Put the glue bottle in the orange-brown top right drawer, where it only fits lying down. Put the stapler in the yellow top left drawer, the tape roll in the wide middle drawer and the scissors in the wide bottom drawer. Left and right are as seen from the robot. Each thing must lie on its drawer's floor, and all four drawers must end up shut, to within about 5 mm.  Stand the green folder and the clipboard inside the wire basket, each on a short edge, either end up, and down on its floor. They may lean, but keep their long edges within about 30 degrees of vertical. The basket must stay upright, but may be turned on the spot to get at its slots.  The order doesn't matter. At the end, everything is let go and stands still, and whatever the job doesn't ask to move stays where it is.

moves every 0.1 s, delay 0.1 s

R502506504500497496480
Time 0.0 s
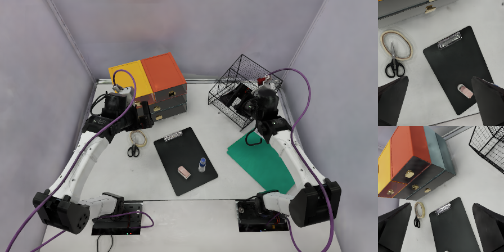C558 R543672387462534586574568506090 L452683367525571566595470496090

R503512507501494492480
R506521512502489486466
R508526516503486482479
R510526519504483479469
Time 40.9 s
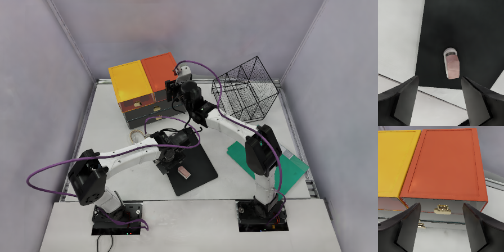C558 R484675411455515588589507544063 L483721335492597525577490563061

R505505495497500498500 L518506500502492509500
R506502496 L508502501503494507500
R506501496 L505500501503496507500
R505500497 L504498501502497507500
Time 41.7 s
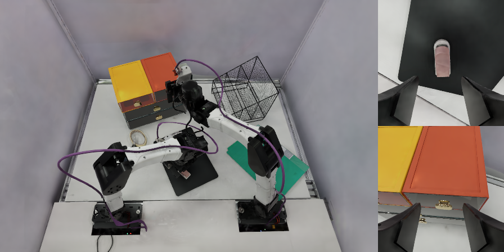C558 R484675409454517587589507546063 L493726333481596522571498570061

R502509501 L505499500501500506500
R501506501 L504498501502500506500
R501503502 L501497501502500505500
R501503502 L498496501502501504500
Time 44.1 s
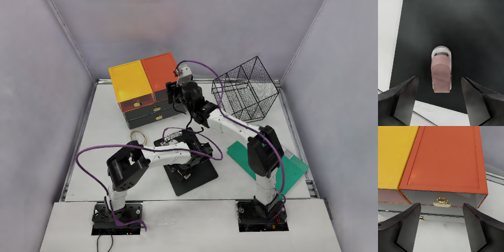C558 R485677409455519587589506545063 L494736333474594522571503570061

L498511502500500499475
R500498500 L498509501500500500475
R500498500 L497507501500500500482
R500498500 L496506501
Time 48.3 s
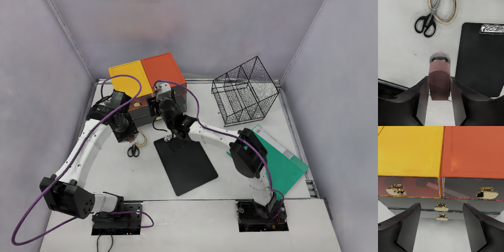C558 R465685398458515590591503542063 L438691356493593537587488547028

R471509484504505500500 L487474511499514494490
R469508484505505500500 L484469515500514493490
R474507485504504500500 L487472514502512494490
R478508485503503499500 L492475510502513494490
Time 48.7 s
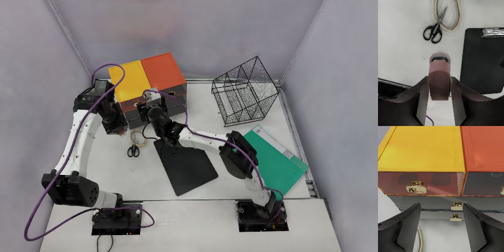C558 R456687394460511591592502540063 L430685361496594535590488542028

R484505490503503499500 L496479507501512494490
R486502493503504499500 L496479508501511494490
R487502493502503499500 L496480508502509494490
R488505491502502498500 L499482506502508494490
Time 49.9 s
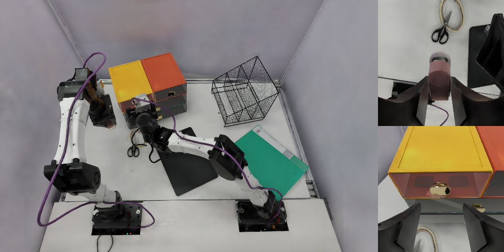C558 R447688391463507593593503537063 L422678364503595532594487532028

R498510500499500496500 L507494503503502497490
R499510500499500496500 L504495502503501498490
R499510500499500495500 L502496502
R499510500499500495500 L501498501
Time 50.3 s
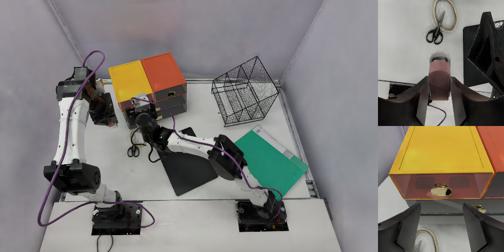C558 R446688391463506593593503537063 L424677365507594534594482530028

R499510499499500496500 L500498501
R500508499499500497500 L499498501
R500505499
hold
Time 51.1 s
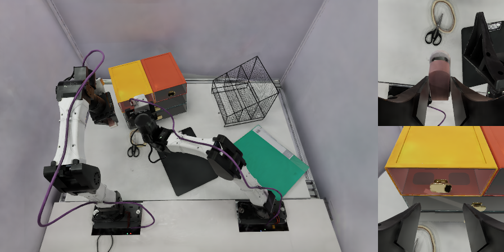C558 R446690392463509592593500537063 L424676365507593535594481530028

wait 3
R497500506
R495500512
R492501517
R493502521
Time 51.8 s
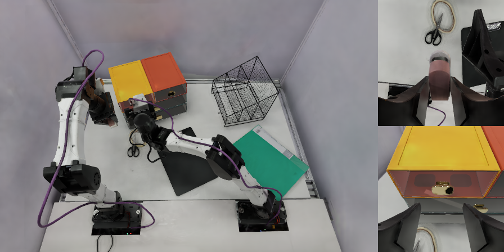C558 R445690393463508593593500537063 L424676365507593536594481530028

R495503521
R495503518
R496502513
R495502509
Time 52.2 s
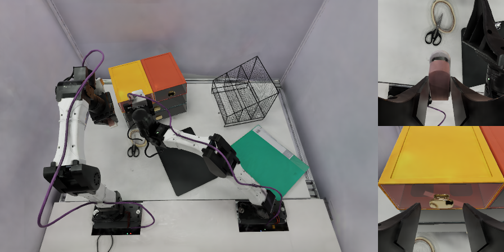C558 R443691399465508593594501535063 L424676365507593536594481530028

R496501505
R498500504
R500500503499498499481
R500500503500499499481
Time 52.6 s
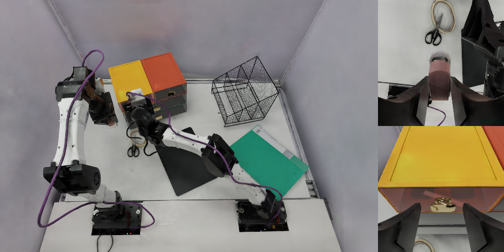C558 R442692400464508593593500536060 L424676365507593536594481530028

R500499503500499499486
R500498503
R500499503
hold
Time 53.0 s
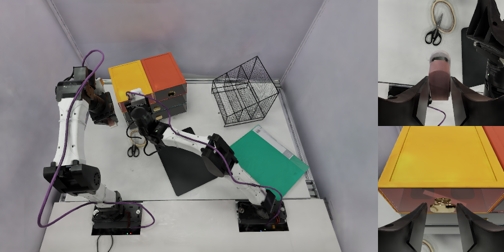C558 R442691400464509593593500536044 L424676365507593536594481530028

R500500500500499500460
R499500499500499500460
R499501499500500500467
R499501499500500500466
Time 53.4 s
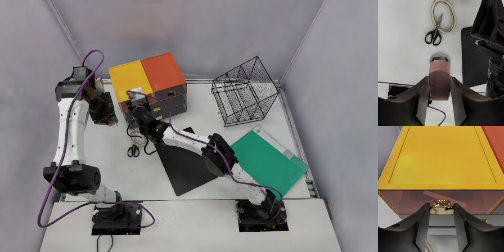C558 R442691401463509593593500537035 L424676365507593536594481530028

R499501499500500500466
R502497492
R505493486
R510494474
R517496464
R521497454 L506500507499499500490
R521497450 L513498514498498501490
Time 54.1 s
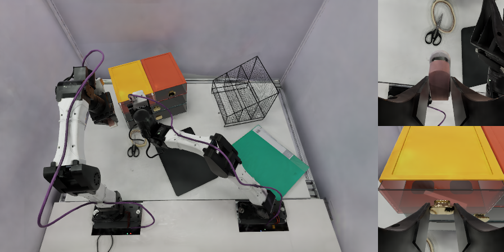C558 R445691396463508592593500537035 L424676365507593536594481530028

R520498455 L516497518498498501490
R518498458 L524498525497497502490
R518499460 L528501526497495504490
R517499463 L528501526496495505490
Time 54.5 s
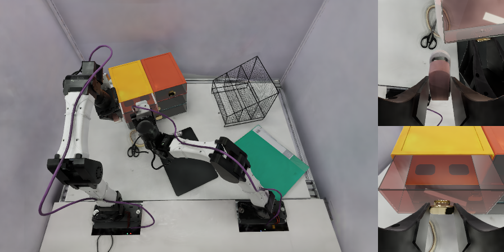C558 R449691384463508593593500537035 L429675371506593536594483529028

R515499468 L526502523497495505490
R512499474 L520503518497494504490
R510499479 L515503512497494504490
R510499481 L513502509498495503490
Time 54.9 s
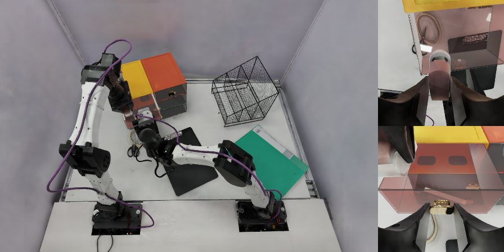C558 R452691377463508593593500537035 L437676379502594535595487529028

R509499483 L510502507498496503490
R508501487 L508502506498497502490
R506502490 L507502505498497502490
R506503492 L508502505498497502490
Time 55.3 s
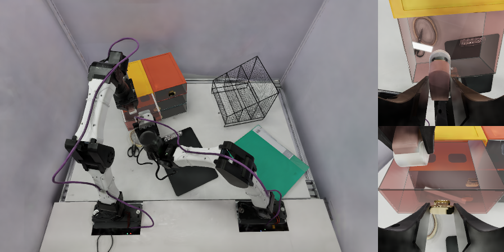C558 R452691375464507593593500536035 L441676382499594534594489531028

R505504493 L508503504498498502490
R505506494 L509503505498498502490
R505506495 L507503504498498502490
R505506494 L504502502498498502490
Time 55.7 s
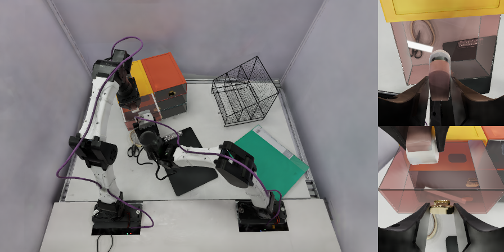C558 R452691375464507593593500536035 L443676384499594534594490531028

R504506494 L502502500498498501490
R505506494 L501502498498498501490
R505506494 L501502499
R505506494 L501502499
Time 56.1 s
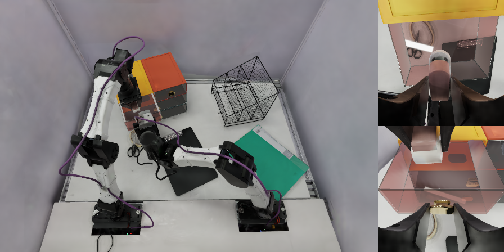C558 R452691375464507593593500536035 L444676384498594534594491532028

R504505495 L501502499
R504504495
R503503497
R503504498
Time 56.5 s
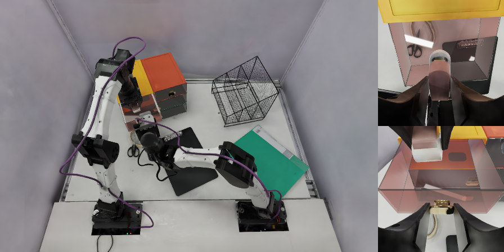C558 R453692374463507593593500537035 L444677384497594533594492533028

R502503499
R502503500
R502503500
R501503501
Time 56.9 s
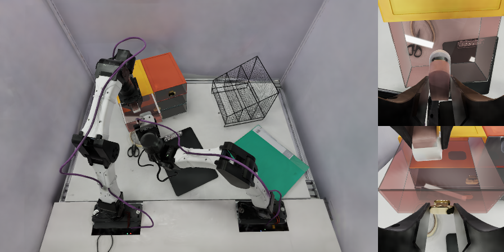C558 R453692373463507593593500537035 L444677384497595532594492533028

R501503501
R501503501
R501502501
R501502501
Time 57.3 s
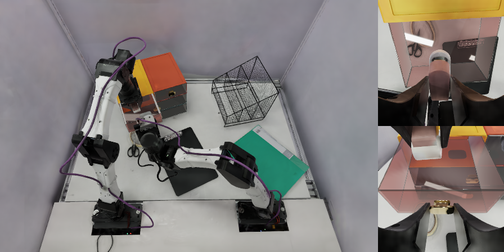C558 R453692373464508593593501537035 L444677384497595532594492533028

R501502501
R501502501
R501502501
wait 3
L500505501
L500510501
L500520501
L500525501
L500524502505500499490
L501520505508500499490
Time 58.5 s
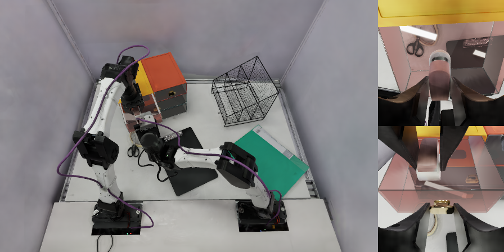C558 R453692373464508593593501537035 L444687383495597525594496534028

L502518507509500498490
L502518509509500498490
L502515509508500498490
L502511507508500499490
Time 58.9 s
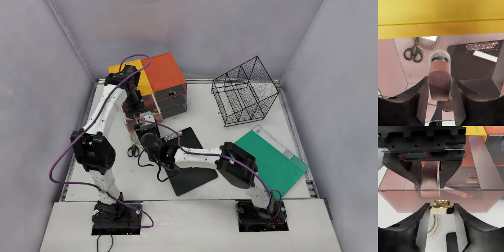C558 R453692373464508593593501537035 L444696383496596526594495534028

L501504506508500499490
L501500504507500499490
L501498503505500499515
L500498502504499499515
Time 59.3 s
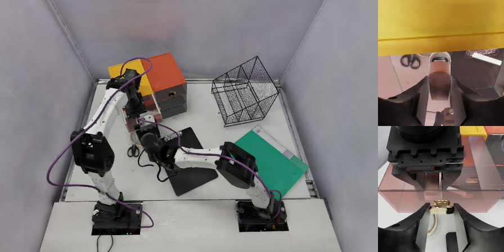C558 R453693373464508593593500537035 L444700384496595530594493533028

L500498500503500499514
L500498498
L499498497
L499497497
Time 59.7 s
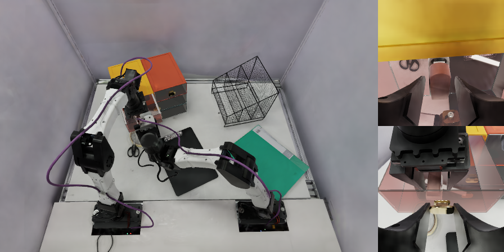C558 R453693373464508593593500537035 L444700385496595531594493533042

L499496497
L500484498
L500474499
L500460499
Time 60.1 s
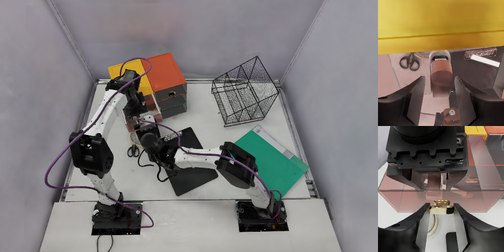C558 R453693373464508593593500537035 L444699385497594533594492533042

L500449498
L499447495
L498456490493500501500
L498483487488500502500
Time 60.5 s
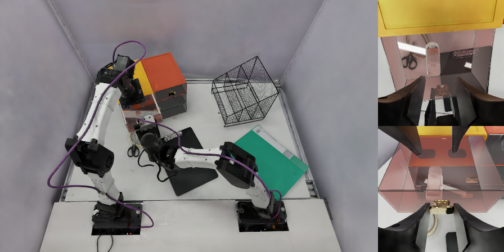C558 R453693373464508593593500537035 L445678387499590543594486532042

L497504485486500503500
L497518484486500503500
L498518489488500502500
L499515496491500501500
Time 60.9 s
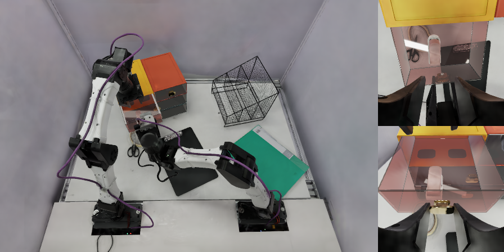C558 R453693373464508593593500537035 L444673385498592539594488533042

L499514498493500501500
L500512500494500501500
L500506500
hold
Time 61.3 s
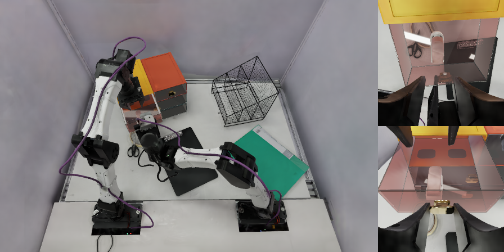C558 R453693373464508593593500537035 L444677384496594533594492533042

L500497501
L500496501
L500497502
hold
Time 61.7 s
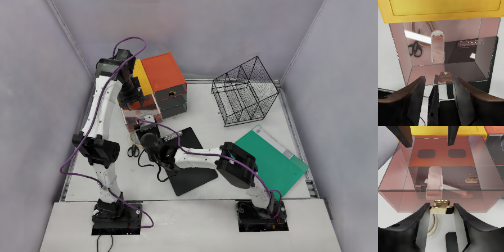C558 R453693373464508593593500537035 L444676384496594533594492533042

hold
hold
R497500507 L492499499501504500490
R494500514 L483498498503508501490
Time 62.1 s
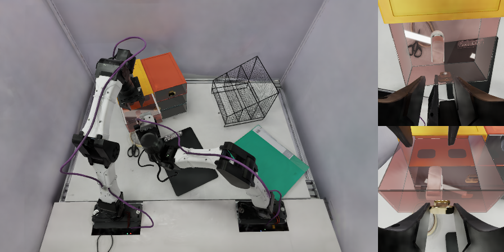C558 R453692373464508593593500537035 L444676384496594533594492533041

R489499524 L470497495504514502493
R485500533 L459493493506518503500
R486500532 L463485494508518502500
R486501532 L463485494509520502500
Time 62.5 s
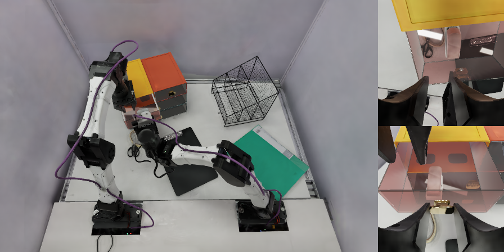C558 R451692379465508593593499536035 L435679383497595530596495526032

R487501531 L465491494507522502500
R486501531 L465498492505522503500
R486502531 L464506494503522503500
R486502530 L464511496502522504500
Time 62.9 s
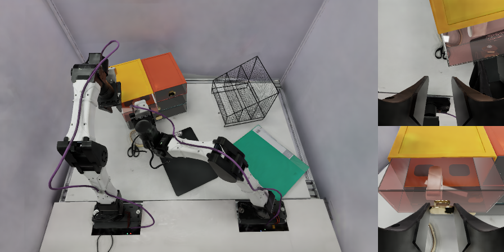C558 R447692388465508593593499536035 L423679380500595532599496511032

R487503528 L469513498502522504500
R488503526 L477521503500521504500
R489504522 L484525506500519504500
R492504516 L492521508500515503500
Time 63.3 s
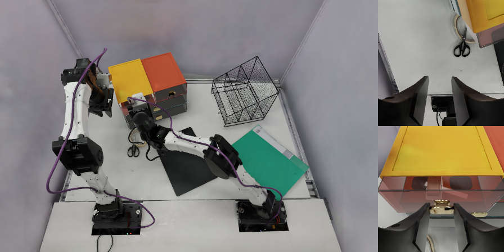C558 R444691396465508593593498536035 L412685379501596527600500496032

R493505514 L496514507501511501500
R493505512 L500506507503507500500
R493505512 L501504505502505499500
R493505511498498502490 L502504504502503499500
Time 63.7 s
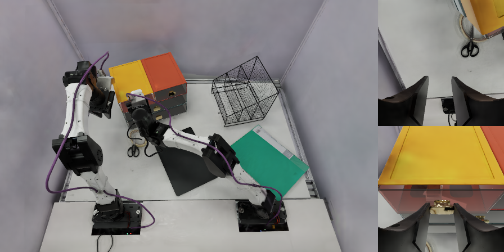C558 R443691399465508593593498535035 L410688380501596527599502487032

R495505507498498502490 L502504502501503498500
R496505505498498502490 L502504502501502498500
R496506504499498502490 L502503502
R496505504499498502490
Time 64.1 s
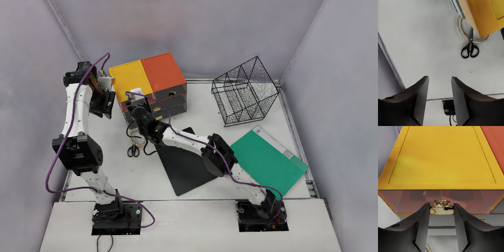C558 R442691401465508593593498535035 L411689381502596527599502485032

R496505504499498502538
R496505503499498502538
R497505503499499502536
R496489501501499507500
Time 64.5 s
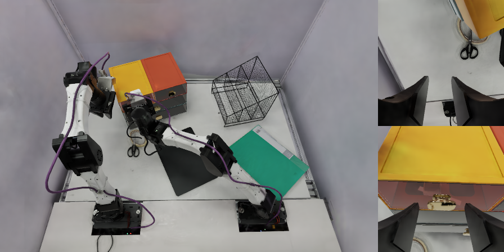C558 R443698402465513593593493536070 L411690381504596528599501484032

R495470499503499511500
R495463499504500513500
R496464499504500512500
R498459496504500511500
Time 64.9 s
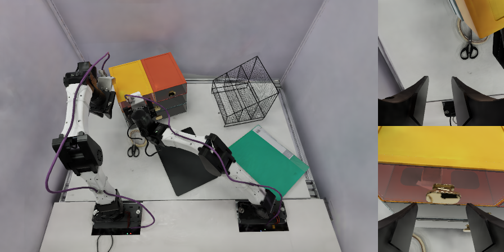C558 R443702402464516592592492537072 L411690381504596528599501484032

R499455494504500510500
R500453492504500509500
R502455491504500507500
R503466493503500504500
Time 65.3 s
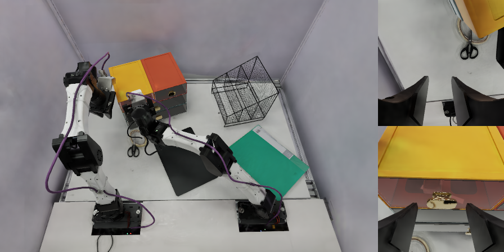C558 R442696402464512592593497537072 L411690381504596528599501484032

R504478492
R504489490
R505495487
R506496485
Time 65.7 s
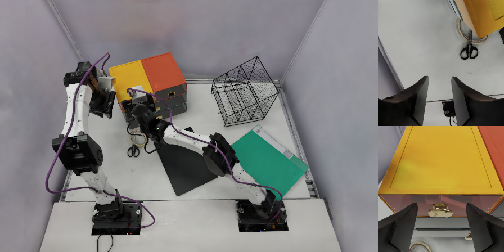C558 R443689401463508593593500537072 L411690381504596528599501484032

R505496485
R504495488
R504495491
R504498493
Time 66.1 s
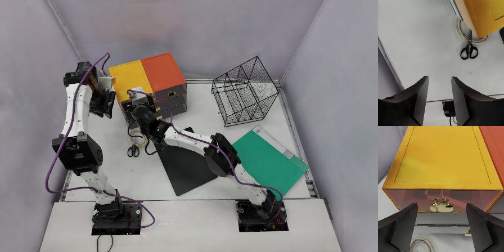C558 R443688399462508592593500538072 L411690381504596528599501484032

R504500493
R505500493
R504499494
R502498496
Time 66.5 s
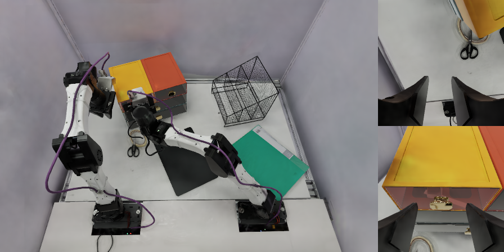C558 R444688398463509592593500537072 L411690381504596528599501484032

R502498499
hold
R501503501
R501503501
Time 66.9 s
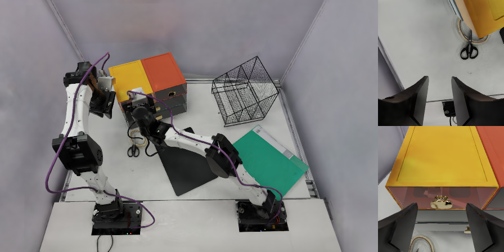C558 R444687397463508593593500537072 L411690381504596528599501484032

R500503501
R500503501
R500503501
R500503501
R500503500
R500503501
R500502501
R507503490498499500500
R514503480497498501500
R525504477492495503481
